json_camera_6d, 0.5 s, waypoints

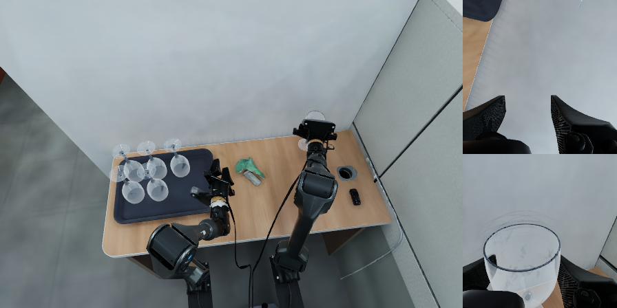R 334 -124 1121, 19 -65 74, 98 15 -12, 73. L -39 45 984, 1 -82 58, -52 -50 -69, 55. Camera 1047, -3 -54 -84
{"right": {"position": [0.334, -0.124, 1.121], "rotation": [0.032, -0.746, -0.665, 0.981, 0.149, -0.121], "gripper": 0.073}, "left": {"position": [-0.039, 0.045, 0.984], "rotation": [-0.853, 0.297, 0.429, -0.522, -0.497, -0.693], "gripper": 0.055}}

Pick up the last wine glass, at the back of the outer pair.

{"right": {"position": [0.201, -0.094, 1.054], "rotation": [0.489, -0.665, -0.565, 0.868, 0.307, 0.391], "gripper": 0.063}, "left": {"position": [-0.039, 0.045, 0.984], "rotation": [-0.853, 0.298, 0.429, -0.522, -0.496, -0.693], "gripper": 0.056}}
